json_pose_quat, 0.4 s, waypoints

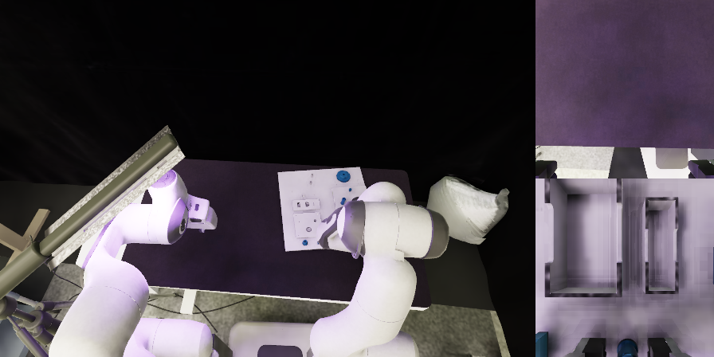R 417 -315 22, 0 0 -100, 8 -100 0, 26. L 328 243 305, 0 1 -100, -5 -100 -1, 78. Camera -102 -42 1215, 56 3 -83, 2 -100 -3
{"right": {"position": [0.417, -0.315, 0.022], "rotation": [0.001, -0.999, -0.040, -0.001], "gripper": 0.026}, "left": {"position": [0.328, 0.243, 0.305], "rotation": [0.006, -1.000, 0.024, -0.001], "gripper": 0.078}}

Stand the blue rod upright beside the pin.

{"right": {"position": [0.424, -0.315, 0.073], "rotation": [0.001, -0.999, -0.039, -0.001], "gripper": 0.025}}
